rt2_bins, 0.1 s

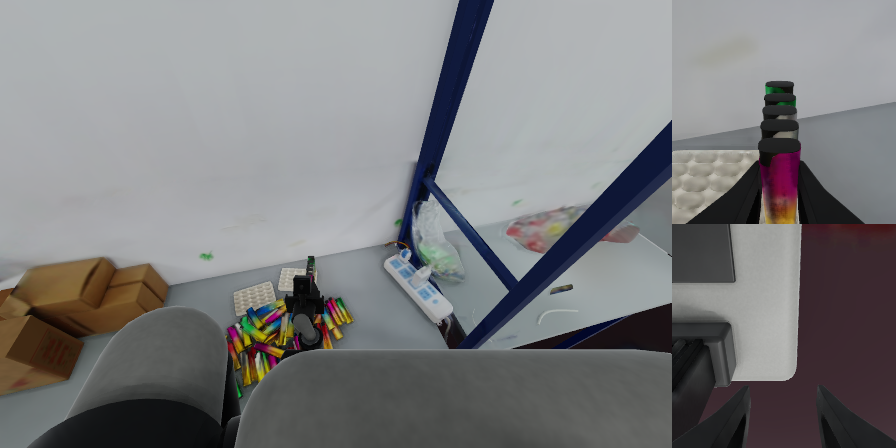R 67 -198 -167, -1 0 -100, 1 -100 0, 38. L 470 144 63, 99 -4 -16, -4 -100 0, 19. Base. Camera 64 62 717, 70 1 -72, 0 -100 0

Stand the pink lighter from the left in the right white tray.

0 128 128 128 128 128 128 148 129 128 129 127 127 128 214 128 128 128
